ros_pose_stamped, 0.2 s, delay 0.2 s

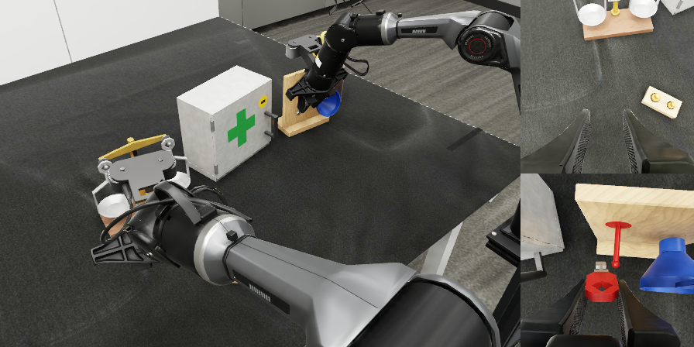R 505 -224 115, 41 -2 -91, -7 -100 -1, 28. L 288 295 199, 61 -19 -77, -29 -96 0, 29. Camera -143 470 685, 59 -50 -64, -65 -76 -1
right_pose: {position: {x: 0.5054, y: -0.2244, z: 0.1155}, orientation: {x: 0.977, y: -0.034, z: 0.210, w: 0.004}}
right_gripper: {position: 0.0283}
left_pose: {position: {x: 0.2877, y: 0.2946, z: 0.1988}, orientation: {x: 0.930, y: -0.140, z: 0.338, w: 0.049}}
left_gripper: {position: 0.0293}

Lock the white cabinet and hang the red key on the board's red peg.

right_pose: {position: {x: 0.5050, y: -0.2343, z: 0.1085}, orientation: {x: 0.979, y: -0.047, z: 0.199, w: 0.004}}
right_gripper: {position: 0.0173}
left_gripper: {position: 0.0300}
